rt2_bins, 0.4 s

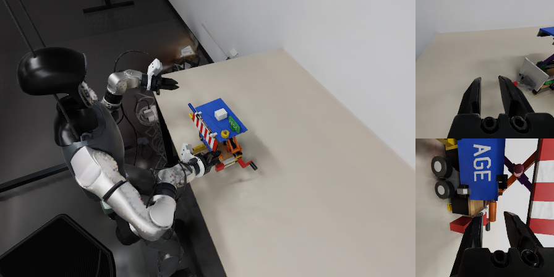R 352 -101 92, 88 33 -34, 34 4 94, 26. L 324 232 166, 93 -20 -32, -21 -98 0, 22. Camera 117 -545 792, 26 58 -77, 92 -40 0

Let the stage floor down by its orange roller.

0 133 129 126 128 128 128 171 128 128 128 128 128 128 187
